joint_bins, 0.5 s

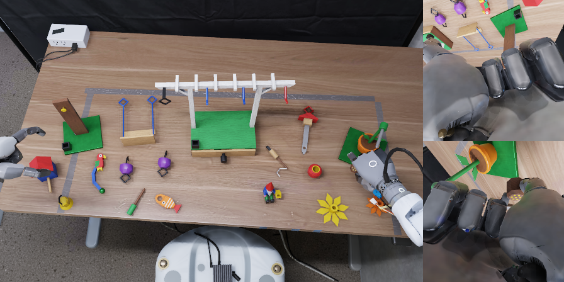R joints -93 -48 26 -113 -66 25 9, 457 -387 98, 35 -17 -92, -93 -22 -31, 25, tips -45 -149 234, -43 -182 235, -20 -146 137, 1 -146 132, 19 -154 122. L joints 118 51 -64 -114 -6 -12 -38, 370 471 280, 16 -51 -85, 93 37 -5, 96, tips -48 118 233, -51 231 232, -8 146 136, 12 148 131, 31 153 121. Camera 26 25 1133, 43 2 -90, 5 -100 0

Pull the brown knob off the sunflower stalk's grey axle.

147 142 118 143 181 115 165 0 128 128 128 128 128 128 128 128 128 128 128 128 128 128 128 128 128 128 128 128 128 128 255 128 128 128 128 128 128 128 128 128 128 128 128 128 128 128
